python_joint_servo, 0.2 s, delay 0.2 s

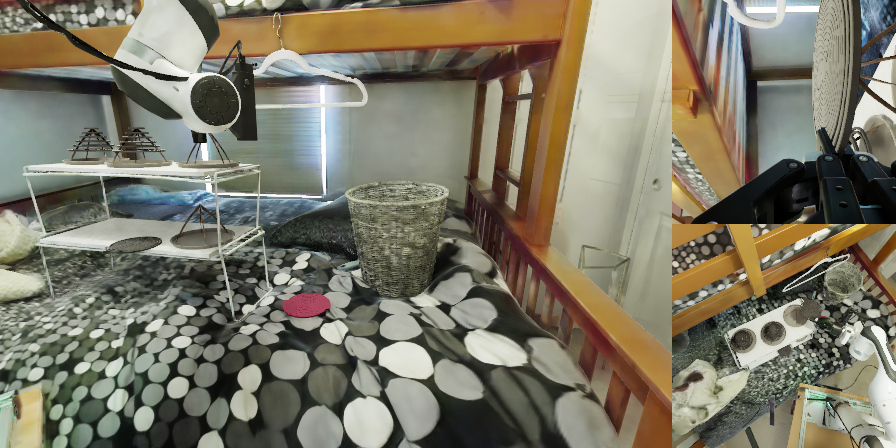R joints -6 -13 22 -136 107 110 147, 368 -484 588, 98 -19 -4, -3 6 -100, 5. Camera -498 -238 587, 77 -56 -31, -60 -80 -2
arm.servo_j([-0.101, -0.235, 0.387, -2.366, 1.866, 1.928, 2.561])
arm.gripper.move(0.005)

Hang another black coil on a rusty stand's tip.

arm.servo_j([-0.022, -0.207, 0.523, -2.322, 2.075, 2.189, 2.485])
arm.gripper.move(0.000)
